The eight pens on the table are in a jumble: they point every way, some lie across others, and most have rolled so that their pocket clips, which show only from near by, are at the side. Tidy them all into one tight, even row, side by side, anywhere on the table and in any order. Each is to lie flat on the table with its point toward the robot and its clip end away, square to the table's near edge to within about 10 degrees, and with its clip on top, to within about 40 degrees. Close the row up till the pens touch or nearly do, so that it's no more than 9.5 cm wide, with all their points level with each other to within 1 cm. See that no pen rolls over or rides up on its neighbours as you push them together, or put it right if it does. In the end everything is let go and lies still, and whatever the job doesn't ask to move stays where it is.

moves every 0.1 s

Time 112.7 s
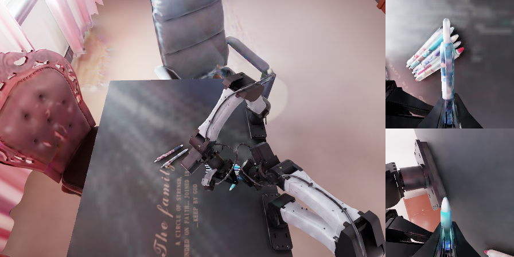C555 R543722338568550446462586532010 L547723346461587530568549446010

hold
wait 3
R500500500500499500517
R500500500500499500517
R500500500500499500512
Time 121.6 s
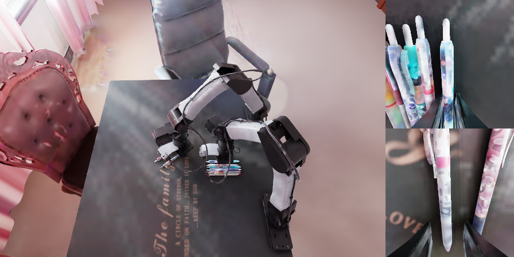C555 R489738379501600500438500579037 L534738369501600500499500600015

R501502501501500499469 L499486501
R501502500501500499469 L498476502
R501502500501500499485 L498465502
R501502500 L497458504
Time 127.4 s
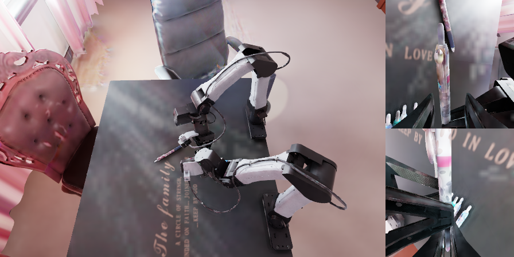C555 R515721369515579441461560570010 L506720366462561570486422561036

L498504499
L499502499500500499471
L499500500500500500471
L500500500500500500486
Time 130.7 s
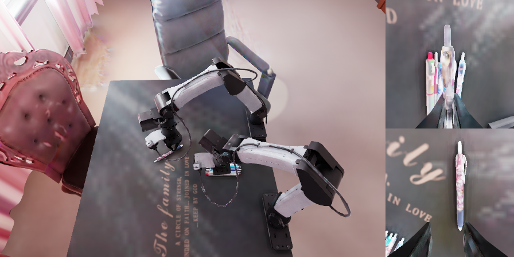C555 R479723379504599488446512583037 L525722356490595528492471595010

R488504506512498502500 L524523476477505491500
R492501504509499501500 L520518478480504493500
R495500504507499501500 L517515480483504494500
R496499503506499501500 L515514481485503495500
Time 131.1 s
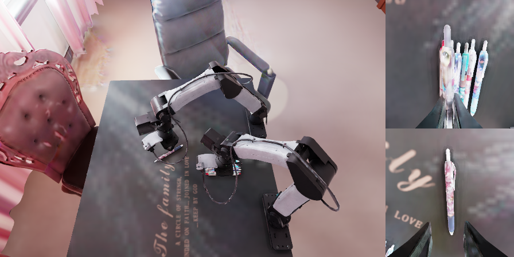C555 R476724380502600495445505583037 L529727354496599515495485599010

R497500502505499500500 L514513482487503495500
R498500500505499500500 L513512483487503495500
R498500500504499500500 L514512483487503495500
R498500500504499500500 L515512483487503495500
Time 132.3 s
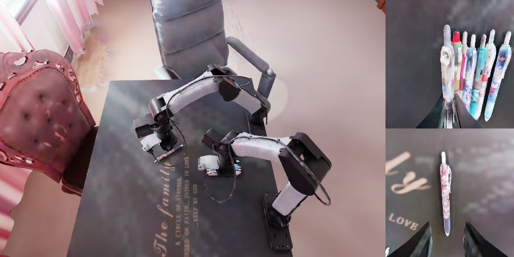C555 R474724380502600500444501583037 L532731351499600504498496600010

L508504489494501497500
L506502493496500498500
L504502496
L502501498
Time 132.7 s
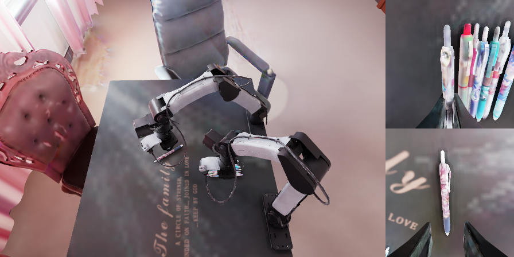C555 R475724380502600501444501583037 L533731349501600500499500600010

hold
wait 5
L500508501
L500516502
L499515502
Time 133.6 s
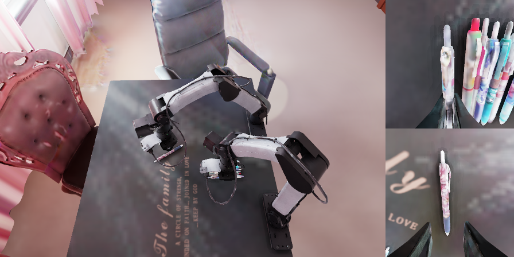C555 R475724380502600501444501583037 L534734348503600498499502600010

L497509504
L494501507503500503500
L495499506503500502500
L496500505
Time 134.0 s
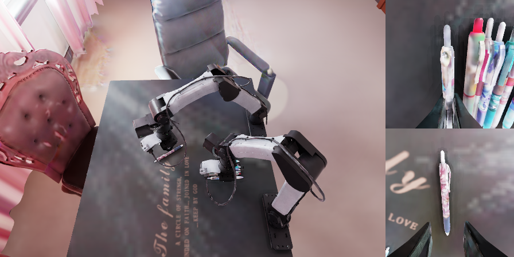C555 R475724380502600501444501583037 L534736348502600499499501600010

L497500504
L498504503
L499508502
L500509501
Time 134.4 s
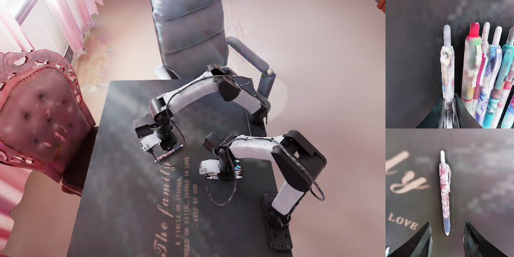C555 R475724380502600501444501583037 L533737349501600500499500600010

L500507501
L499504502
L499502502
L500502501
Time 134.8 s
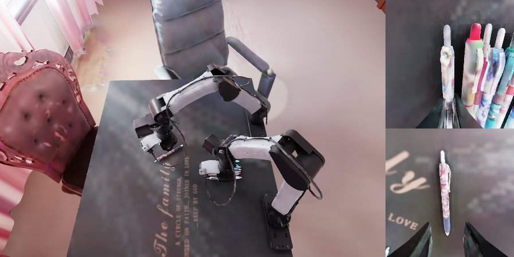C555 R475724380502600501444501583037 L533738349501600500499500600010

hold
L501501500500500500506
L501501500500500500506
L501501500500500500505
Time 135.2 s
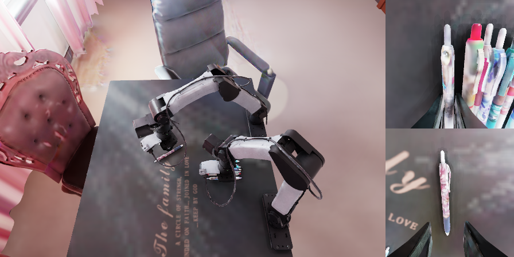C555 R475724380502600501444501583037 L533738349501600500499500600015

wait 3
L500498501
L500496501
L499486502
L498476502
L497465503
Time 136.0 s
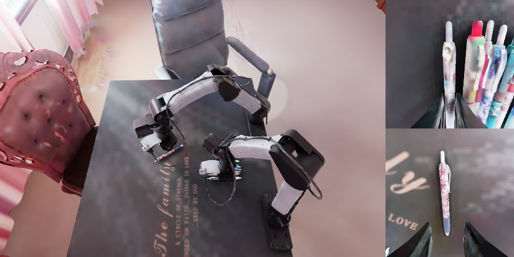C555 R474724380502600501444501583037 L533736349502600499499501600015

L497458503
L500467509501500501540
L503479512500500500540
L505489514500500499540
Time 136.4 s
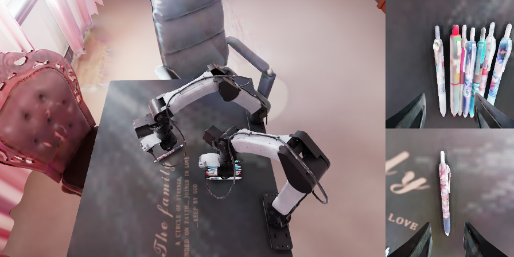C555 R474724380502600501444501583037 L533729352501600500500500600059

L503494513500499499540
L501496511500498499535
L500496511500498500515
L500495512
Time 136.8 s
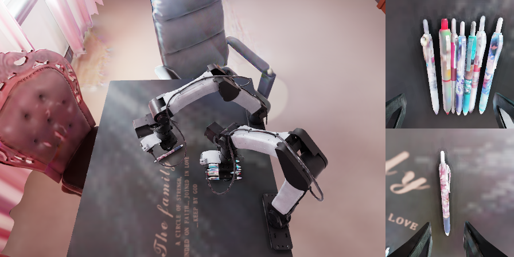C555 R474724380502600501444501583037 L534729355502600500500500600098

L499494512
L499494512
L498495508
L498495506
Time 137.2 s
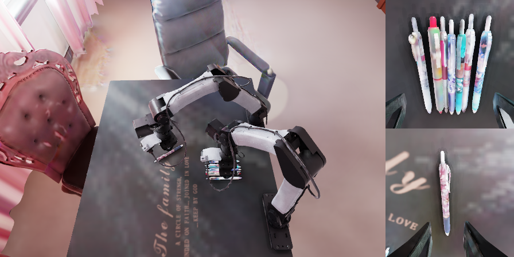C555 R474724380502600501444501583037 L535729358501600500499500600098

L498495503
L498494503
L498494503
L498494503
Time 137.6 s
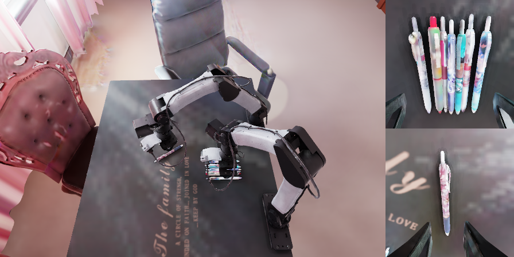C555 R474724380502600501444501583037 L534729358501600500499500600098

L498495503
L499497501
hold
hold
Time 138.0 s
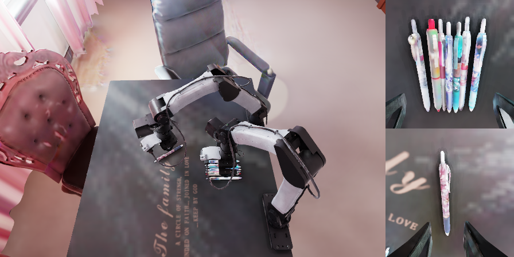C555 R474724380502600501444501583037 L534728359501600500499500600098

hold
hold
hold
R508509505 L499513501
R516519510 L499526500
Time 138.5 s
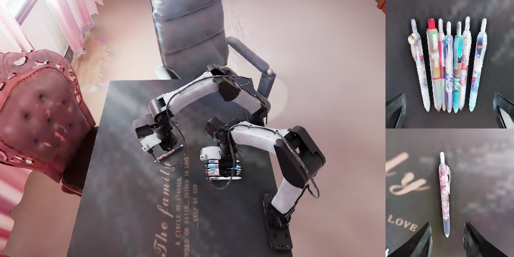C555 R475727380503600501444501583037 L534729359501600500499500600098

R525527515 L500526500
R525522514 L501521499
R509512506497499507500 L499510501
R496508501497499509500 L499506501
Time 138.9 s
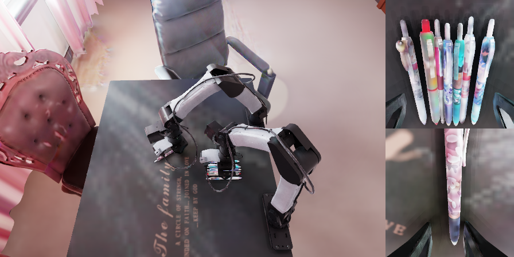C555 R486738384508600503444502583037 L534733359501600500499500600098

R490502499497499508500 L501506499
R493501500498499506500 L502506498
R496501501498499504500 L502511497
R498501502 L503517496
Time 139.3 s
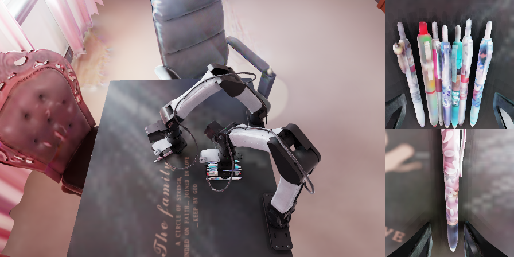C555 R484738384504600502444501583037 L534734359501600500499500600098

R499501502 L502516497
R500501503 L501512499
R501501503 L499506501
R501501503 L500505500
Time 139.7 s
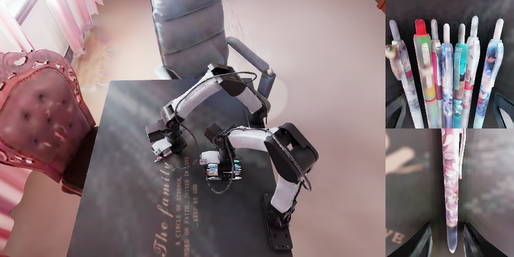C555 R483738384502600501444501583037 L534737359501600500499500600098

R501501503500500500469 L501504499
R501501503500500500469 L502504498
R502501501500500499485 L502504497
R504501501 L502504497
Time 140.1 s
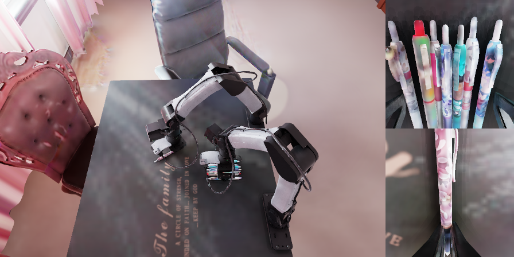C555 R482738384500600500444500583010 L534737359501600500499500600098

R504501501 L502503498
R504500501 L500502499
R503501501 L500501500500500500493
R503501501 L500501500500500500493
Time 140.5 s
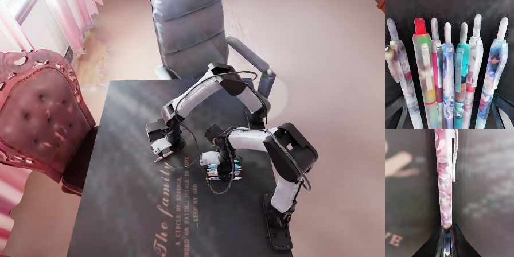C555 R482738384500600500444500583010 L534738359501600500499500600093

R503501501
R503501501
R503500501
R503500501
R503489501
R503478501
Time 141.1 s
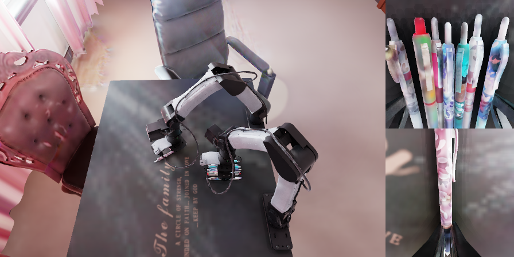C555 R483738384502600500444501583010 L534738359501600500499500600091

R502468500 L500500500500500500492
R498458499 L500500500500500500492
R492461496499500504500 L500500500500500500492
R490467495498500506500
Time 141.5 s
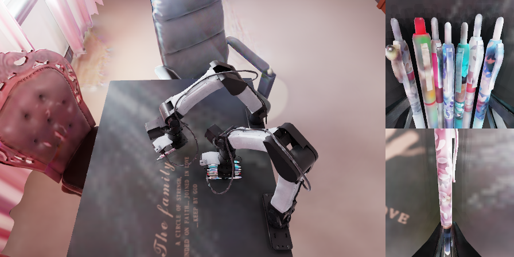C555 R486733385507600502444502583010 L534738359501600500499500600081

R490476496498500506500 L500500500500500500494
R490481496498500506500
R488482495498500506500 L500500500500500500494
R488482495498500507500
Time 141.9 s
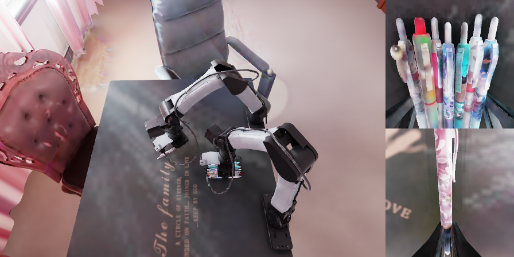C555 R486731385507600502444502583010 L534738359501600500499500600074

R488483495498500507500
R491487497498500505500
R493494498499500503500 L500500500500500500509
R497500499 L500500500500500500509
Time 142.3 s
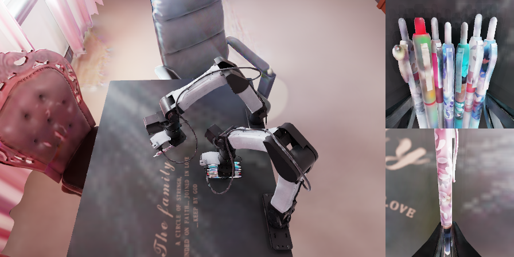C555 R483726384502600500444501583010 L534738359501600500499500600079

R500503500 L500499500500500500506
R500504500
R504500509504498504500 L500488500
R508497517507495507500 L500478500
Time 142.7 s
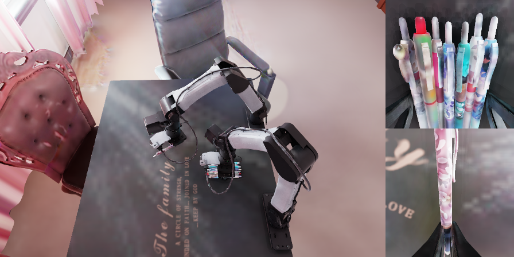C555 R484727385500600502443499582010 L534738358502600499499501600082

R514493527512491512500 L500466500
R513488531514488516500 L497456503
R510488529515487518500 L495459488502496501460
R508490525516486518500 L494468472501491499460
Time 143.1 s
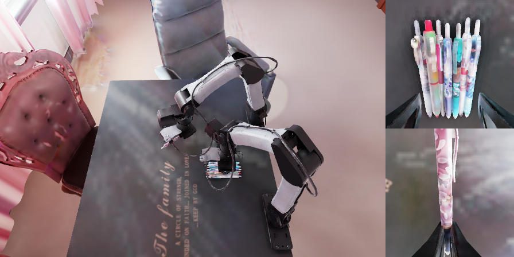C555 R490723395487598514437481575010 L534729358501600500497500600054

R503495516513489514500 L497479469499491497472
R502498512512490513500 L495484463499489496493
R501499510511491513500 L497485461499488495500
R506499511512490513500 L495483458499487495500
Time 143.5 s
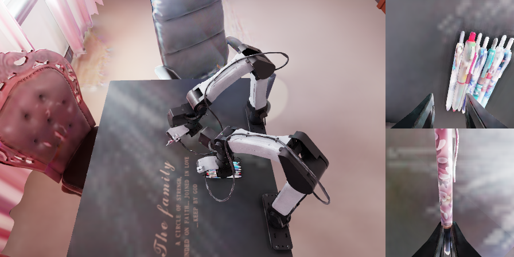C555 R493722399474594523433466565010 L531725347505600499482502598036

R507496510513489515500 L492479456499484495500
R507495509514489517500 L492479458499482494500
R503496506511491514500 L494481470500487495500
R504496504512491515500 L490478478501485496500
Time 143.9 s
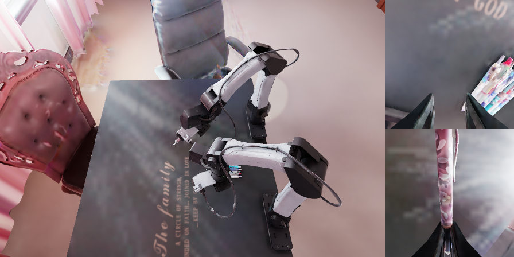C555 R498721401460587529431450553010 L527722334511599498463506593036

R504496503513490517500 L488477482501483496500
R510496500516489518500 L485476487500479495500
R510495498516488519500 L485480490499476493500
R507493494516489521500 L488483501498475491500
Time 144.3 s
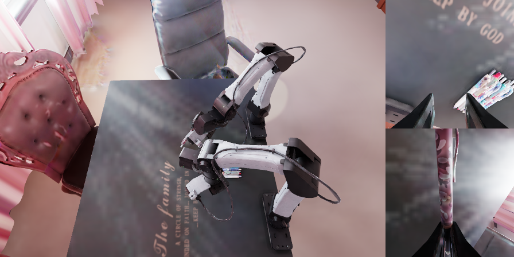C555 R503721401444576533433435535010 L521717331514599501446507584036

R507493493516490521500 L489484509498473491500
R507492490516490521500 L489485521498472491500
R507491488515491522500 L489487529498471491500
R507490488514492521500 L492489537498472491500
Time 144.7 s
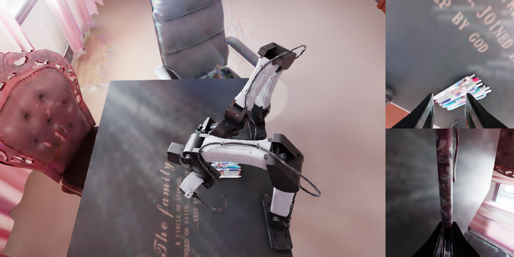C555 R508721396428560534441420514010 L515714338520598504427512567036

R507489487512494520500 L495491542499474491500
R505490489510496517500 L498492539499477492500
R505493490510496515500 L499493539499479493500
R507497491510497514500 L499494540498480493500
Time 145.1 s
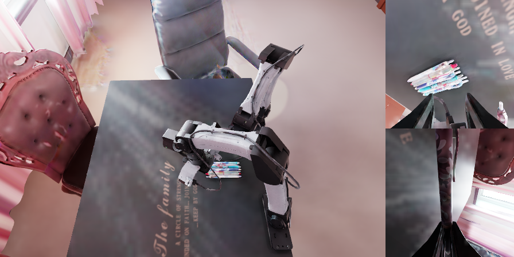C555 R510718390417546532453412502010 L512714351524597507416517552036

R505499496508498510500 L501494529499485494500
R503499500506500508500 L503494515499490495500
R500499505503502506500 L505494502499493496500
R501501505503502504500 L504493499499496497500
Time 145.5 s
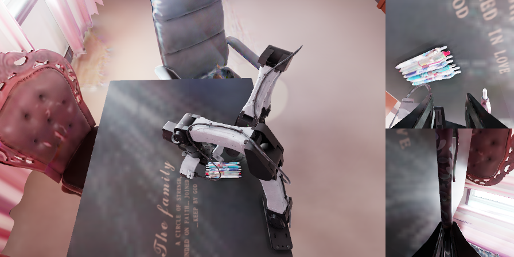C555 R510717389414539532458409499010 L512714357526596509412519544036

R501503505503501503500 L503493499500497498500
R502503504503501502500 L502493499500498498500
R502503503503501501500 L502494499
L502496499
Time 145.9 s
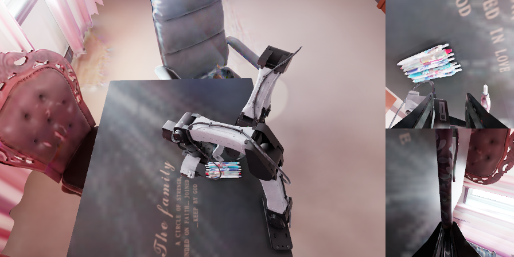C555 R511718390413537533459409496010 L513713357527596509412520543036

L502499499
L501500499
L500500499
hold
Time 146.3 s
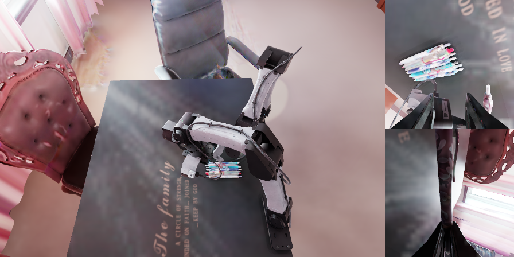C555 R511717390413537534460409496010 L513713357528596509412521543036

hold
hold
hold
hold
